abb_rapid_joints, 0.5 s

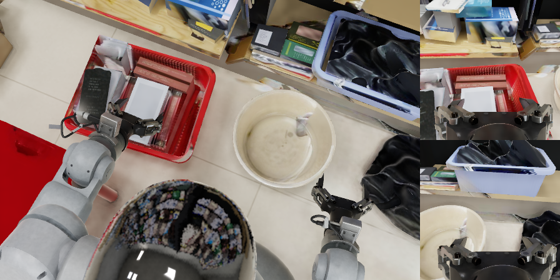R joints -88 74 27 116 13 -32 2, 421 -220 235, 80 10 -59, 13 -99 1, 97. L joints 91 -73 -39 -118 -21 40 -3, 403 303 238, 74 0 -67, 0 -100 1, 97. Camera 28 -35 1537, 26 11 -96, 39 -92 0
T_ROB_R: MoveAbsJ [-88.1,74.4,26.9,116.0,12.5,-32.1,2.4], vmax, fine, tool0;
T_ROB_R: g_MoveTo 96.6;
T_ROB_L: MoveAbsJ [90.9,-72.5,-38.6,-117.8,-21.4,39.9,-2.7], vmax, fine, tool0;
T_ROB_L: g_MoveTo 96.6;

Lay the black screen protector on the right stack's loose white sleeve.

T_ROB_L: MoveAbsJ [92.9,-61.0,-40.7,-117.0,-44.7,41.5,-19.0], vmax, fine, tool0;
